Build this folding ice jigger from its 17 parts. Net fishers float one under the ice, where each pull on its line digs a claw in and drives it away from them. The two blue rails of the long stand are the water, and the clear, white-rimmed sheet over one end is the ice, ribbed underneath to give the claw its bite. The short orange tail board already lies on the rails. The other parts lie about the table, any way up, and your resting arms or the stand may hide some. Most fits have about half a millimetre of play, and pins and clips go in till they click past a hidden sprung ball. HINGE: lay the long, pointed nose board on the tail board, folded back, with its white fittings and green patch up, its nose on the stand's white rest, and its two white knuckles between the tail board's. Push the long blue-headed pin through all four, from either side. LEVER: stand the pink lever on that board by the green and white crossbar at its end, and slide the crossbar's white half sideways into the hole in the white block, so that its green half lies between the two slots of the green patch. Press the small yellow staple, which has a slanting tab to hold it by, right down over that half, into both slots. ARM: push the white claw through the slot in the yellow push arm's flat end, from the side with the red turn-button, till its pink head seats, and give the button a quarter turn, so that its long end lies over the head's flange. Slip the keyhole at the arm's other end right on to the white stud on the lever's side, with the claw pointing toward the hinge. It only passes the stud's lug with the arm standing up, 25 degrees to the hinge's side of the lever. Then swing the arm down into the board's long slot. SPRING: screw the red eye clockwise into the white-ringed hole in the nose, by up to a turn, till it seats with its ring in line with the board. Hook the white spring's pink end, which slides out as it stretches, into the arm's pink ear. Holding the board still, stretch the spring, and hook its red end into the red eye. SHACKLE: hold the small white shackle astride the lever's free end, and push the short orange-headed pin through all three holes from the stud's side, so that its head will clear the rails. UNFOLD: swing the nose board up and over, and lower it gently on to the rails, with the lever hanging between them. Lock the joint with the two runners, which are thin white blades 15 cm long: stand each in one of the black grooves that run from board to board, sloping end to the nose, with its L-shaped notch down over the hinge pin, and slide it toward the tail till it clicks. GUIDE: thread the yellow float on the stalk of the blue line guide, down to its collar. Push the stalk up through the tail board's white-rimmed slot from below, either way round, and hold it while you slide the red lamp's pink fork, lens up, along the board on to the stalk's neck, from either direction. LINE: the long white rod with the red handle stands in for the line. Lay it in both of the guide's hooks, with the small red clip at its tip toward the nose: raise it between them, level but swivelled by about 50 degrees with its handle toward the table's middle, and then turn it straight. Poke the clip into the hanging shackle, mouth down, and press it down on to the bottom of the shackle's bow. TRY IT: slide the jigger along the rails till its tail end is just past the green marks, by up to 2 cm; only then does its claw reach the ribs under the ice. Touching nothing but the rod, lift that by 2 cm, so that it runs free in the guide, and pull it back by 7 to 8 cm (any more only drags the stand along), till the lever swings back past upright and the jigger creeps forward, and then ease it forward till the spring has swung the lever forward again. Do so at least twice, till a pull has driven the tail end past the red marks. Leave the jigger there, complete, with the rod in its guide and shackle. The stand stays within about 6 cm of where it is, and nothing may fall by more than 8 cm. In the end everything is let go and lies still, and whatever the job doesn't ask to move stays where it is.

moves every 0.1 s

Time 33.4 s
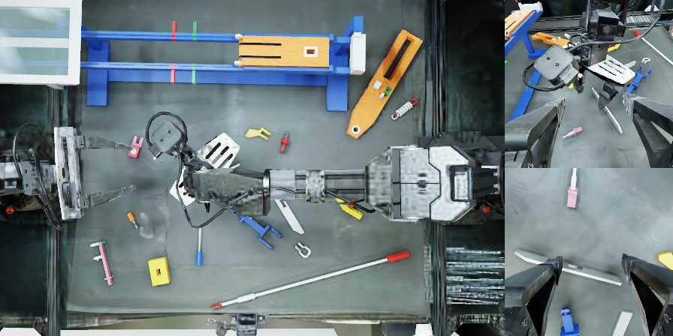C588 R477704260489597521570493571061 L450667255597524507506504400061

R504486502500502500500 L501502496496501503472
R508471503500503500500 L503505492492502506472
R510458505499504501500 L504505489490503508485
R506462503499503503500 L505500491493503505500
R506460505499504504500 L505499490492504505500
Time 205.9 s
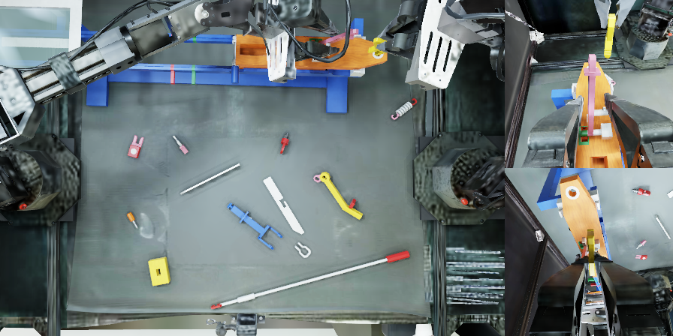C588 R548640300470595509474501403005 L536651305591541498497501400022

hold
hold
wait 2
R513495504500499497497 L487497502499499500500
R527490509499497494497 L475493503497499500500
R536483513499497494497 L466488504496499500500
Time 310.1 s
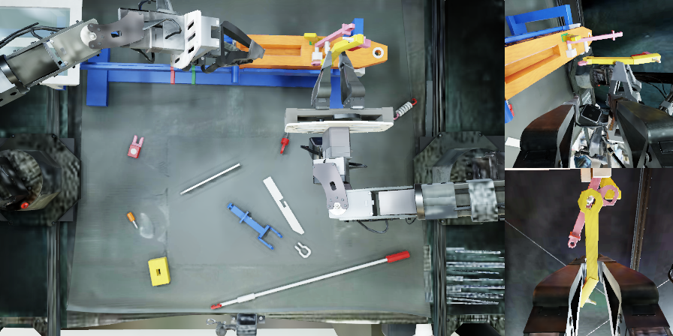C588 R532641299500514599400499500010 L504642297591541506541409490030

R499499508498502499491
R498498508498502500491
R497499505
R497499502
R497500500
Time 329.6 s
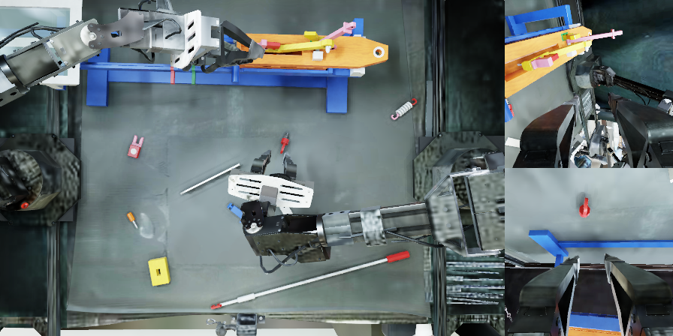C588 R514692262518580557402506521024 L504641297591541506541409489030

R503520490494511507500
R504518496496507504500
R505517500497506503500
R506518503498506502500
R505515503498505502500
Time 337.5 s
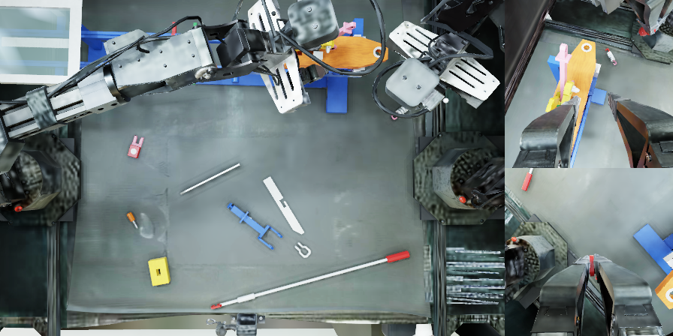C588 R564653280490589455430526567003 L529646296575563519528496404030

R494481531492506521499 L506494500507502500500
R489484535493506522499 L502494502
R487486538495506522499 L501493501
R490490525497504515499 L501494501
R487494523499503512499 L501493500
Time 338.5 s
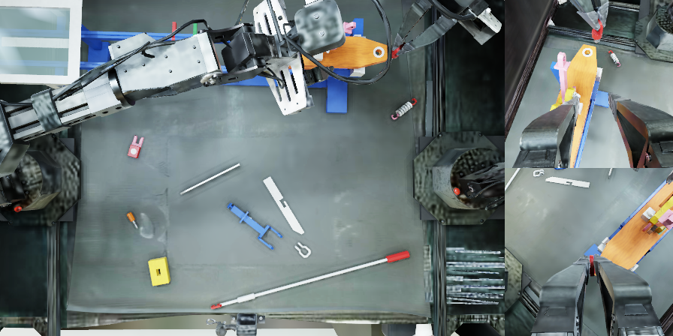C588 R557648300453573450431505572003 L531645297576562521527501404030

R492501511501502505499
R493502510500501504499
R494502508500501504499
R495504506
R496505504
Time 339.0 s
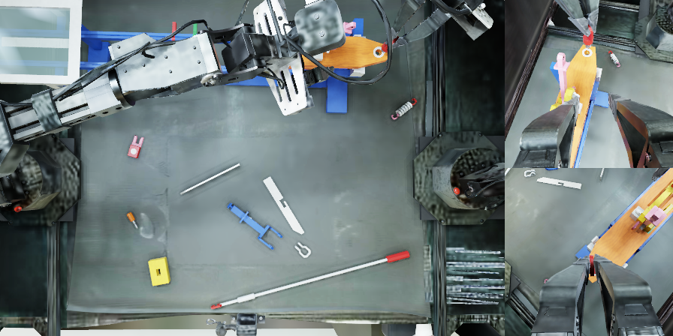C588 R555650303450572452431500573003 L531645297576562521527501404030

R498506502
R498505501
R498503501
R498502501
R499501501 L500502499
hold
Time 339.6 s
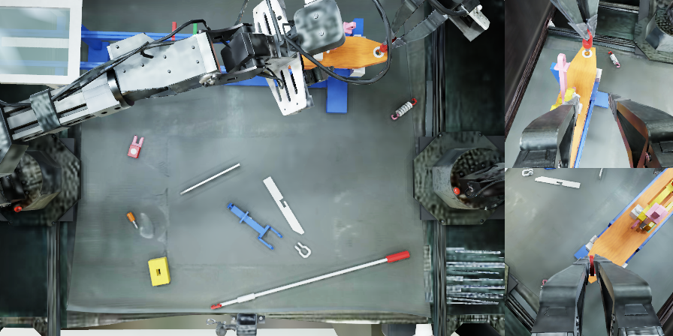C588 R555651303449571452432500573003 L531644297576561521527500404030

hold
hold
hold
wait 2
R501503501
R501506501501500499499
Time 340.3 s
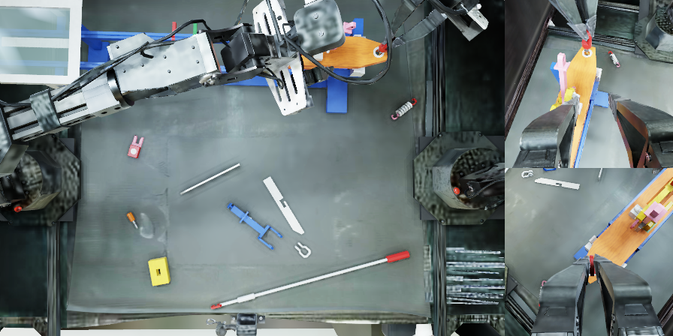C588 R555652303448571452432500573003 L530644297576562521527500404030

R501505500
R501502500
hold
hold
hold
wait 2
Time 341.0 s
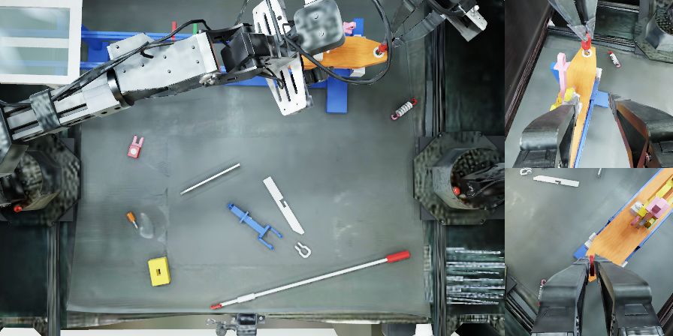C588 R555653304449571452432500574003 L530644297576562521527500404030

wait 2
R500501499
R500502499
R500504500
R499505500
R498505499
R498504499
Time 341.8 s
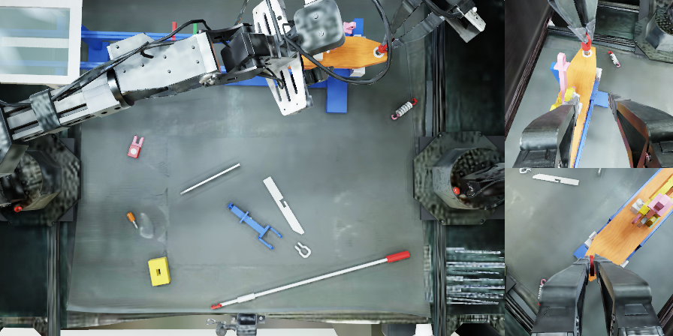C588 R555654304449572453432500573003 L530644297576562521527500404030

R500504499
R503505500
R500505499
R497505499
R498506500
R498507500
R499508500
R500508500
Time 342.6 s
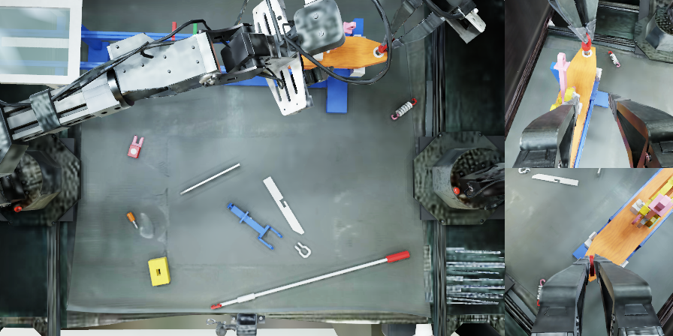C588 R555654304448571453432499573003 L530644297576562521527500404030

R500509500
R500508500
R499508500
R499508500
R499508500
R499508500
R499508500
R500508501
R500509500
R499508500
R499506500
R499504500
R500502500498500499499
R500500500
R500498500
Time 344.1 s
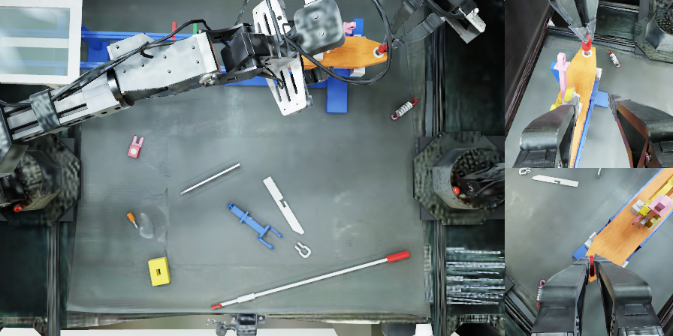C588 R555654303448571452432499573003 L530644297576562521527500404030

R500496500498500500499
R499496501
R499497502
R498497502
R498497502
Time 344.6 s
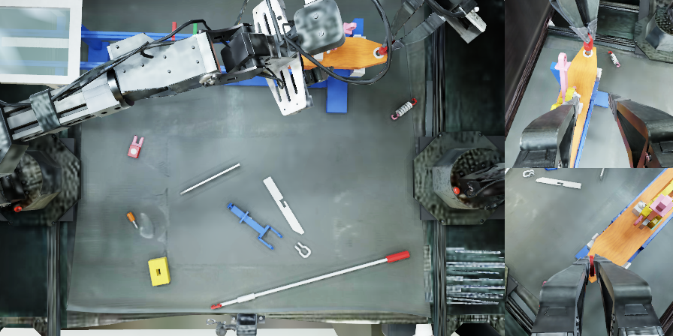C588 R555653303448570451432501573003 L530644297576562521527500404030

R499497502
R499497502
R499497502
hold
hold
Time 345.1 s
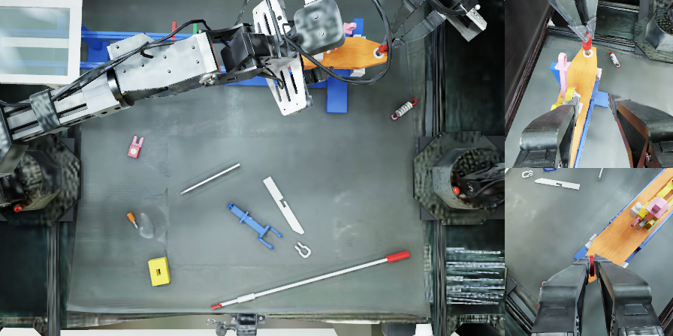C588 R555653303448570451432500573003 L530644297576562521527500404030

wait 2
R500502500
R501502500
R500504500
R501505500501501500499
R502506501
R504506501
R502506499
R500506499
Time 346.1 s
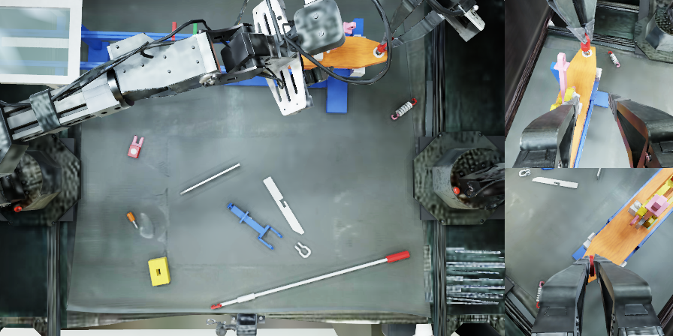C588 R555653304447570452432499574003 L530644297576562521527500404030

R498505498
R497504496
R499505497
R501505498
R503506498
R505506498
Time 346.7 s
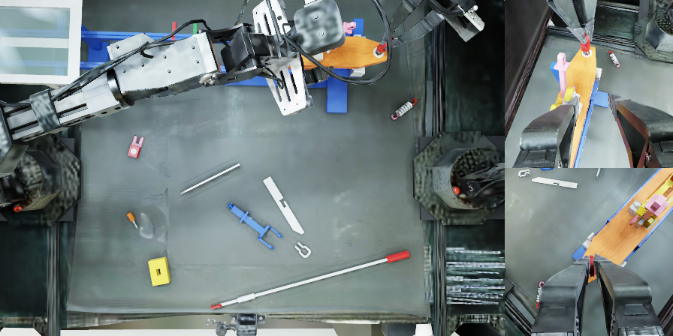C588 R555653304447570452433499574003 L530644297576562521527500404030

R504506497
R503507498
R501508497
R501509498
R501509498
R502509498
R501509498
R501509498
R501509498
R501509498
R501509498
R501509498
R501508498
R501509498
R502508498
R502507498
R501505498
R501502498
R501501498
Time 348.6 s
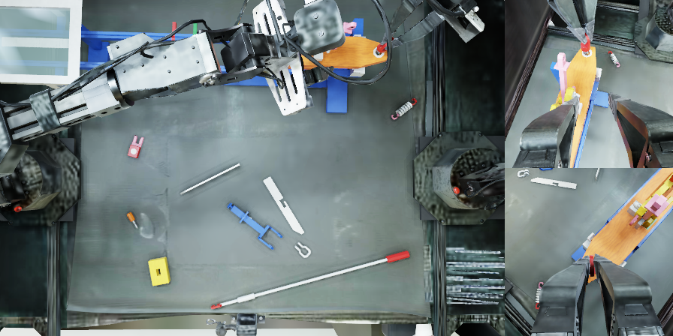C588 R555654304446570453433499574003 L530644297576562521527500404030

R501499498
R501497498
R500498499
hold
hold
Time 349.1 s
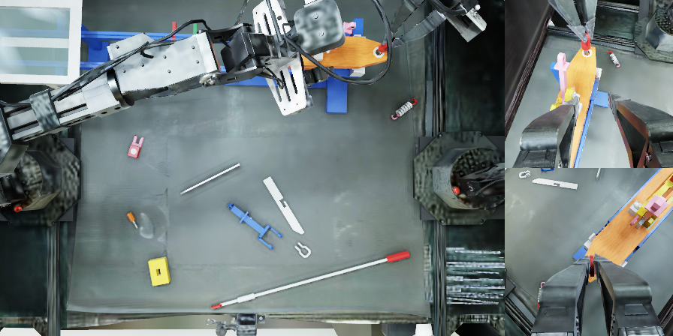C588 R555653304447570452433500574003 L530644297576562521527500404030

hold
hold
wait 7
R500501500501500499499
R501503500
R500504500
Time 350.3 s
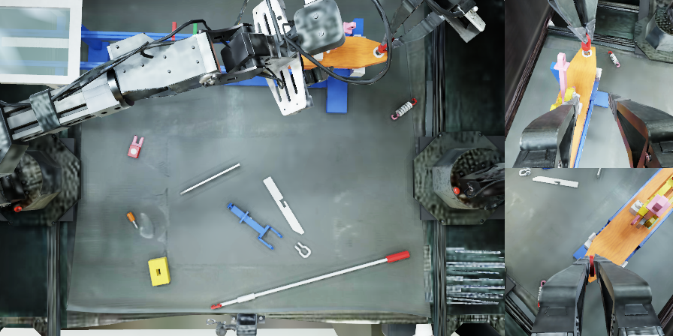C588 R555653304448571453433500574003 L530644297576562521527500404030

R501504499
R502504497
R503504496
R503505495
R503505498
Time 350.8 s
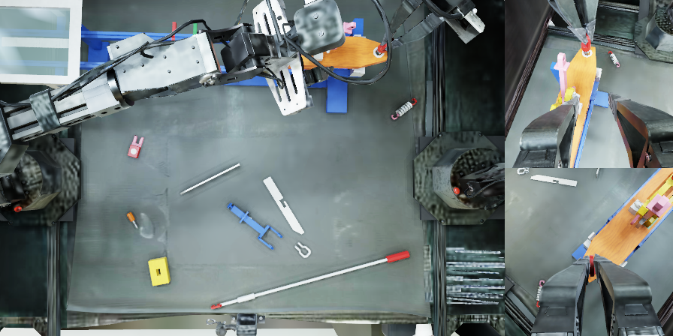C588 R555654304447571453433499574003 L530644297576562521527500404030

R502505501
R501505502
R501506505
R500505502
R501506499
R501506497
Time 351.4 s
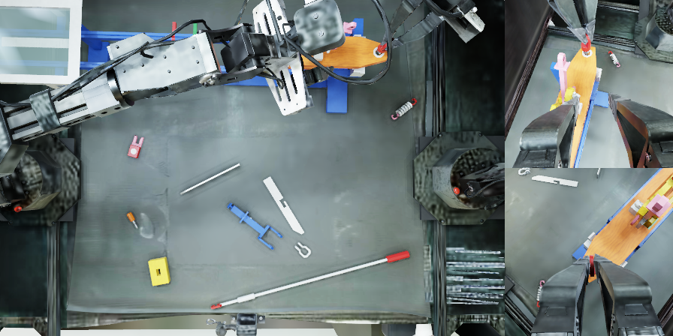C588 R555654304448571453432499574003 L530644297576562521527500404030

R502507495
R502508496
R502508498
R501508498
R501510499
R501510499
R502509499
R501510499
R502509499
R501510499
R502509499
R502509499
R501510499
R502509499
R501507499
R502505499
R501503499
R501500499
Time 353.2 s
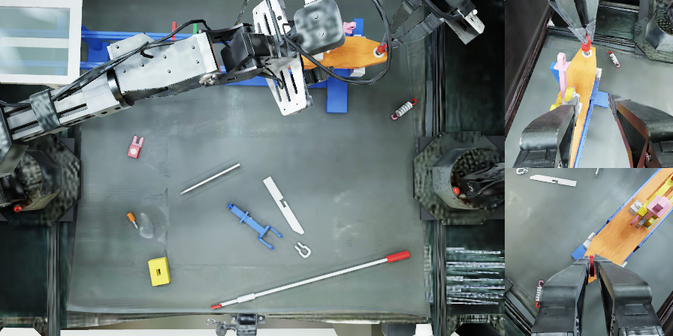C588 R555654304447571454433498574003 L530644297576562521527500404030

R501499499
R501497499
R501498500
hold
hold
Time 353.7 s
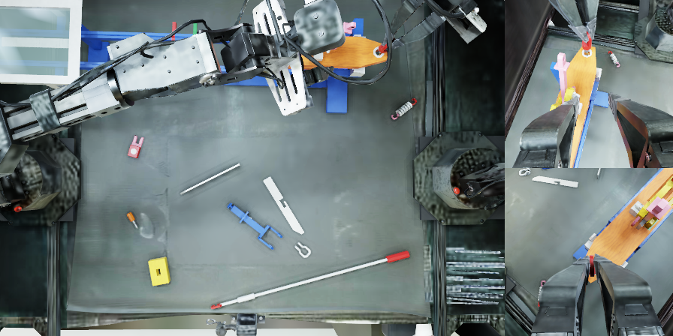C588 R555653303448571453433499574003 L530644297576562521527500404030

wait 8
R500499500501500500499
hold
hold
hold
hold
hold
R500501500
R500501500
R500503499
R501504499
R502505499
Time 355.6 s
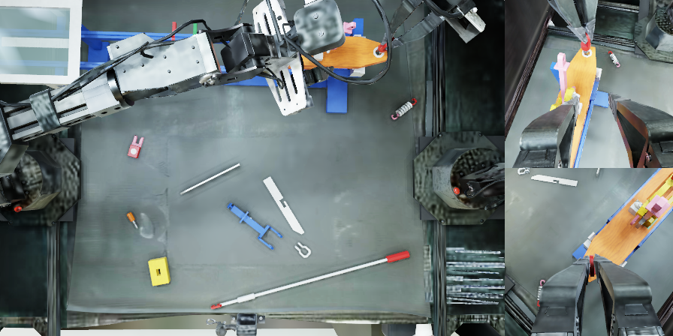C588 R555653304448571453433499574003 L530644297576562521527500404030

R503504500
R503505501
R504506501
R502506500
R499506499
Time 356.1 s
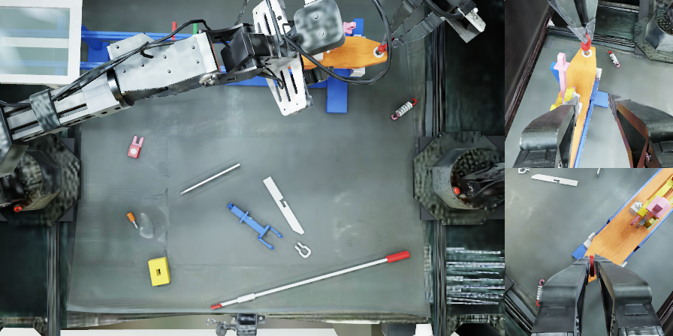C588 R555653304448571453432499573003 L530644297576562521527500404030

R497506498
R496506498
R500506498
R503506498
R505506499
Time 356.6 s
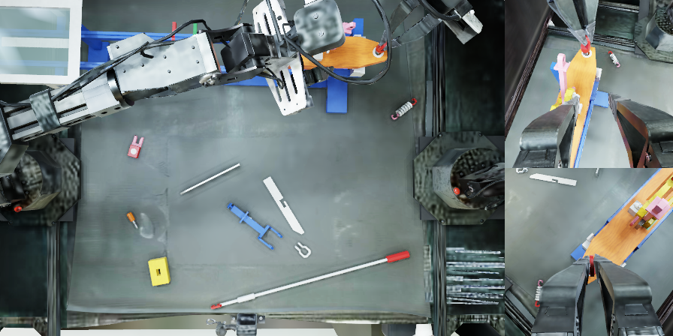C588 R554654304448572454432498574003 L530644297576562521527500404030

R508506499
R506507499
R504508499
R504509499
R502509499
R502510499
R503510499
R503510499
R503509499
R503509499
R503510499
R503510499
R503509499
R503509499
R503509499
R503509499
R503509499
R503507499
R503505500
R503503499
R502500499
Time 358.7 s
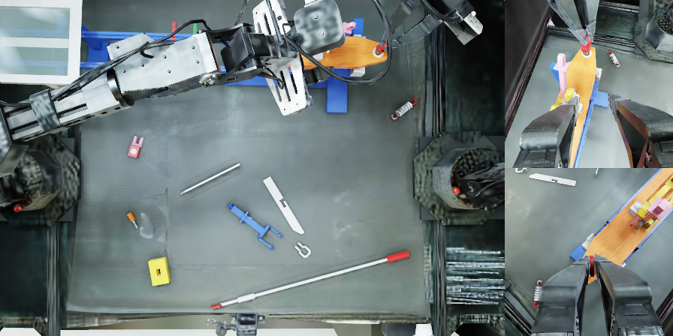C588 R554654303447572454432497574003 L530644297576562521527500404030

R502499499499501499499
R502497500
R501496501
R501498500
hold
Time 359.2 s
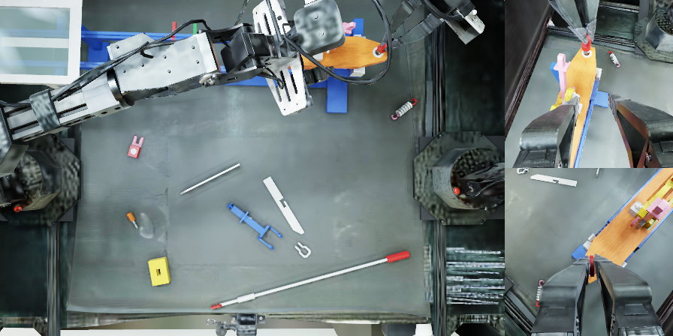C588 R554653303448572454432498574003 L530644297576562521527500404030

hold
hold
hold
R501500500499501501499
hold
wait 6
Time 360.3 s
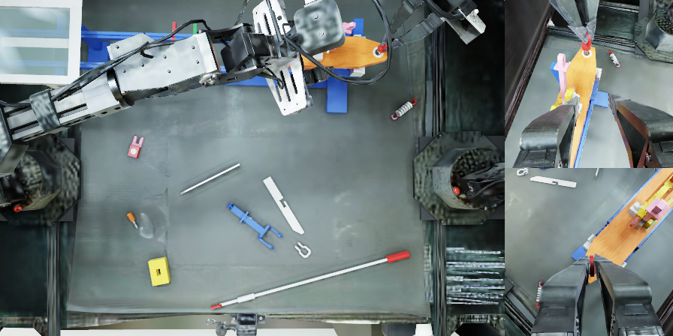C588 R554653303447571454433498574003 L530644297576562521527500404030

hold
hold
hold
hold
hold
R501500500
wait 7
R500501500501500499499
R500502501
R500503501
R500505500
R499505499
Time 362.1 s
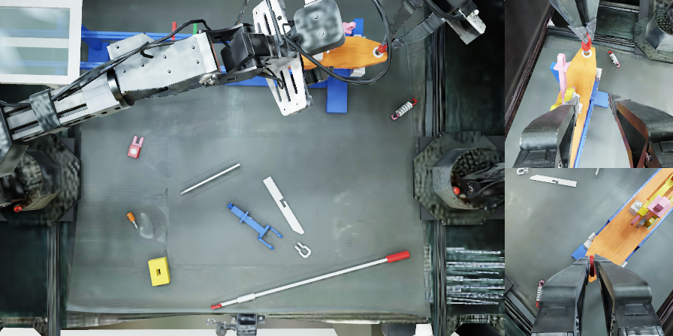C588 R555653303447571454433498574003 L530644297576562521527500404030

R498506499
R497504498
R497505497
R499504498
R502505499
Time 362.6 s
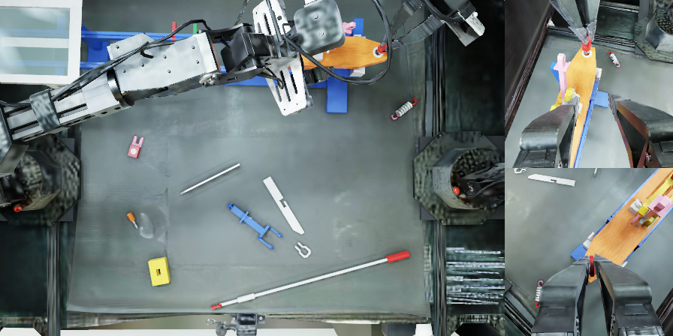C588 R555654303446571455434497575003 L530644297576562521527500404030

R504505500
R506505501
R503506501
R500506500
R497506500
R495507501
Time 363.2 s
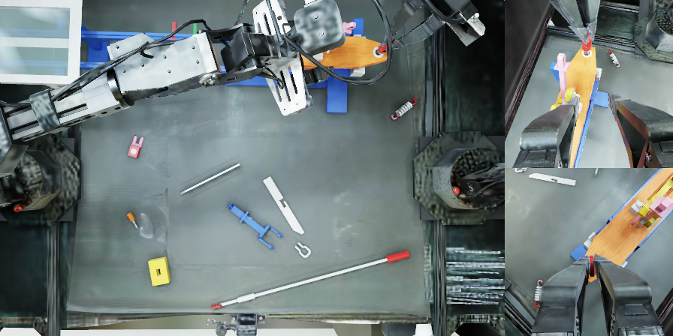C588 R555654303446571455433496574003 L530644297576562521527500404030

R497508500
R498509500
R500509500
R501510500
R500510500
R500509501
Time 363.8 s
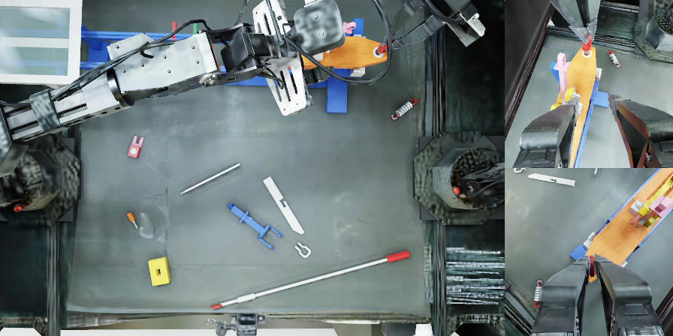C588 R555654303446571455433496574003 L530644297576562521527500404030

R500509501
R500509500
R500509500
R500509501
R500509501
R500509500
R500509500
R500509501
R500507501
R500505500
R500503500
R500502500
R500499500
R499498500
R499498500
R498499501
R498499501
R498499502
R498499501
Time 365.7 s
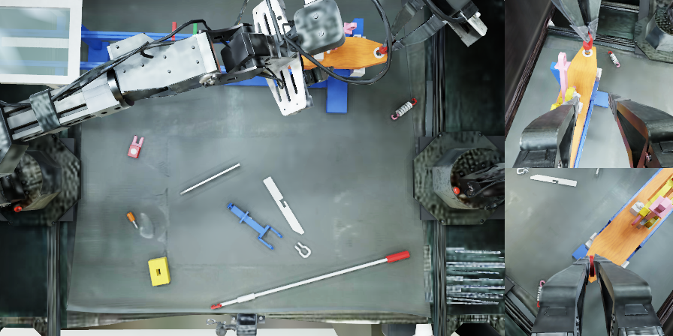C588 R555653303447571455433498574003 L530644297576562521527500404030

R498499501
hold
hold
hold
hold
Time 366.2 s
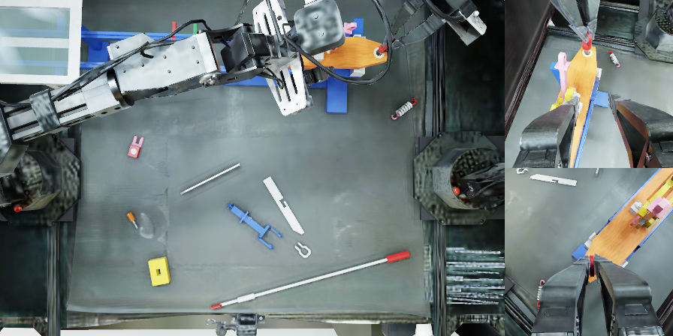C588 R555653303447572454433498574003 L530644297576562521527500404030

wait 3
R500501500
R501501500
R501503500
R501505500
R500505500
R500505501
R499506501
R499506502
R500505499
R501506497
R502505495
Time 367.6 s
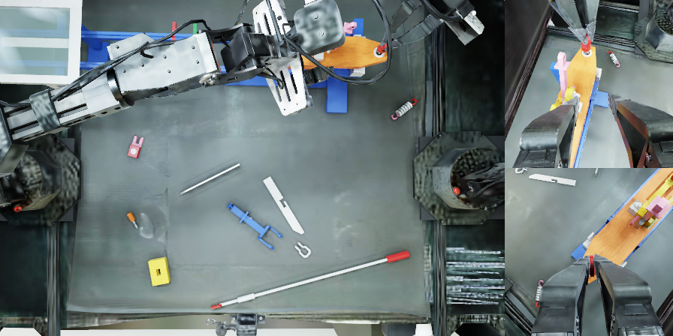C588 R554654304447572455433498574003 L530644297576562521527500404030

R503506494
R502506496
R502506499
R502507502
R501507504
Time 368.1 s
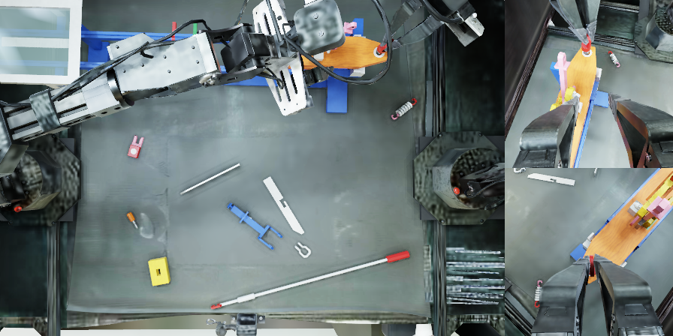C588 R554654303447572455433497574003 L530644297576562521527500404030

R502508502
R502508501
R502509500
R502509499
R502509499
R502510499
R502509500
R502509499
R502509500
R502510499
R502510499
R502509500
R502507499
R502505499
R502503499
R502500499
R501499499
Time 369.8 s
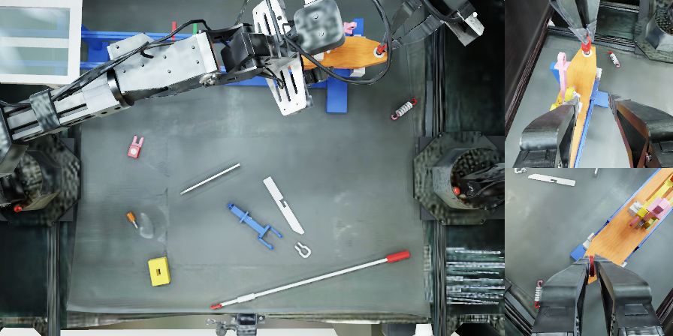C588 R554654303447571455433497574003 L530644297576562521527500404030

R501497499
R501497499
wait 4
R499501500
R498502500
R497504502
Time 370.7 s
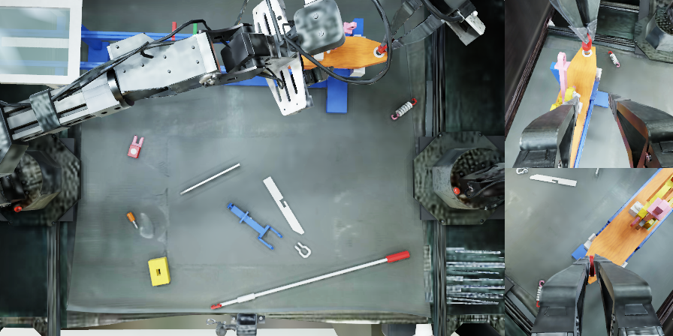C588 R554653303447572454433498574003 L530644297576562521527500404030

R497504503
R499504501
R501502499
R502502497
R503503496
R502503497
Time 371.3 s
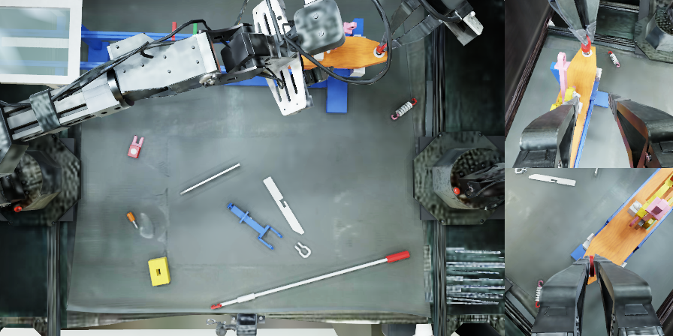C588 R554654303447572455433498574003 L530644297576562521527500404030

R501504498
R500504500
R500504502
R501505501
R501507499
R501507500
R501507500
R501507500
R501507500
R501507499
R501507500
R501507500
R501507499
R501505499
R502503498
R502504498
R502503497
R501503496
R502503495
R502503495
R502504495
R502504496
R502505497
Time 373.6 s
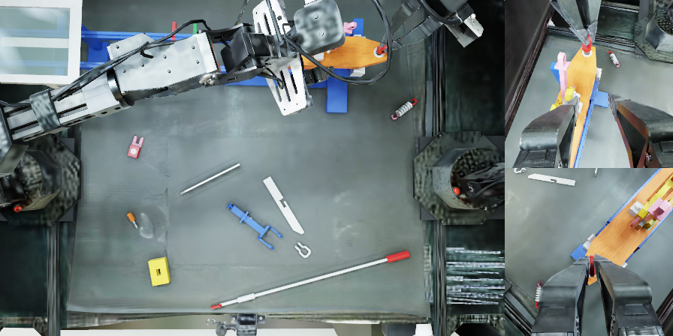C588 R554654303447572455433497574003 L530644297576562521527500404030

R501506497
R502507498
R501507498
R501507497
R502507498
R502507497
R501507497
R501506497
R502506498
R502507498
R500503499496501497499
R499499499493501495499
R498500500492500493499
R498500501493499493499
R498502501496499495499
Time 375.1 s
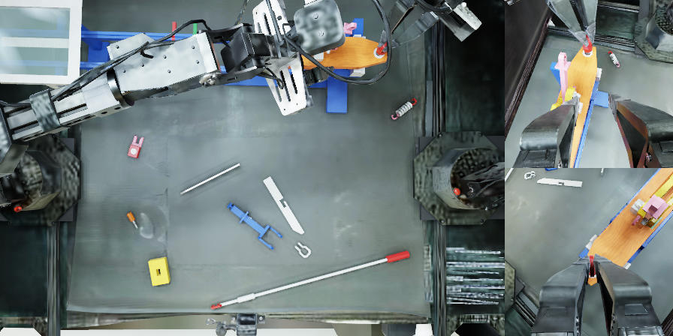C588 R554654303452572450434509575003 L530644297576562521527500404030

R498503502
R499502502
R498503502
R500503501502500503499
R501503500505500505499
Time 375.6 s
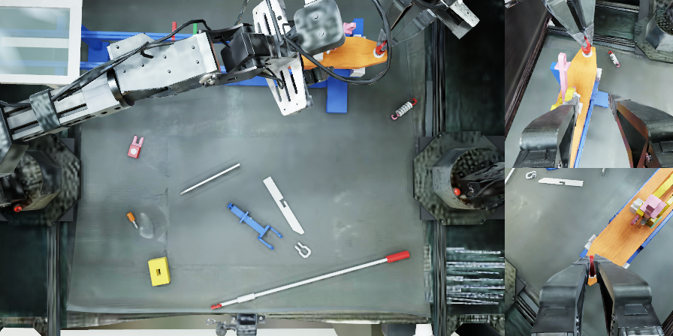C588 R553654303453572450434508574003 L530644297576562521527500404030

R502503499506500507499
R503504498506501507499
R503504498504501505499
R502504498502501503499
R502506499
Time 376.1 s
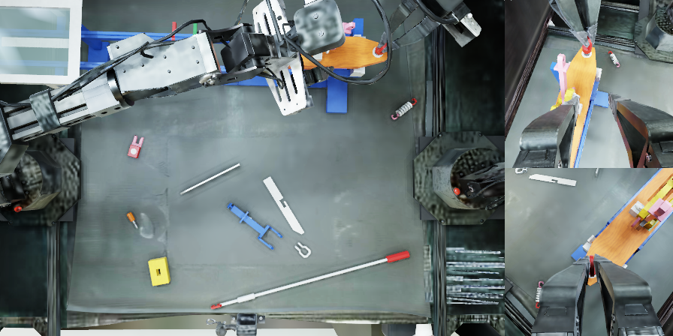C588 R554654303448572454433498574003 L530644297576562521527500404030

R502506499
R502506500
R502506499
R502506500
R502506499
R502505500
R502506500
R502506500
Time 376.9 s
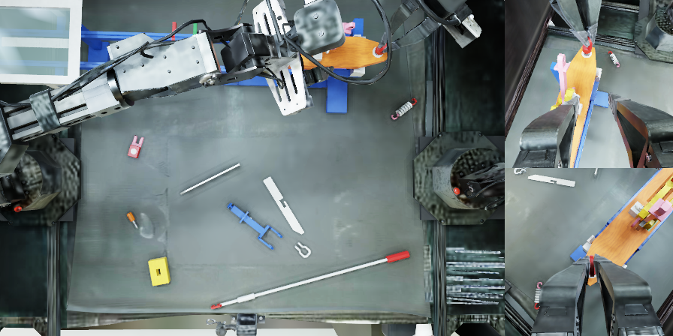C588 R554654303447572455433497574003 L530644297576562521527500404030

R501506499
R502506500
R502506500
R502506500
R502506500
R502506500
R502506499
R501505500
R502506500
R501504500499508499499
R501503502499516499499
R501504502499521499499
R501503502499523500499
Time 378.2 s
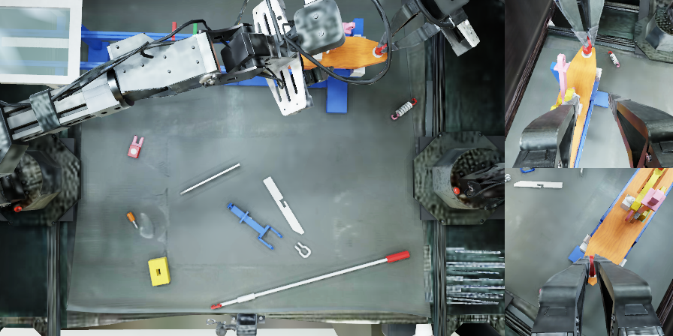C588 R553654303441572463445498583003 L530644297576562521527500404030

R501503502499523500499
R501501503499523501499
R501501502500515501499
R502500501500508501499
R502501501500503501499
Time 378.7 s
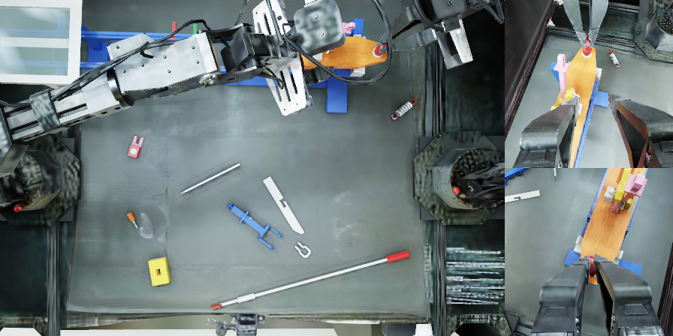C588 R553655304434572479468498595003 L530644297576562521527500404030

hold
R502500501
hold
hold
hold
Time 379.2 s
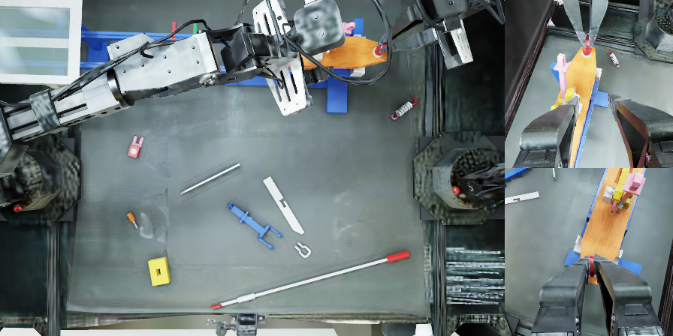C588 R553655304433572480469498595003 L530644297576562521527500404030

hold
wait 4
R501500500500501500514
R500500500500501500510
R500500500500500500506
hold
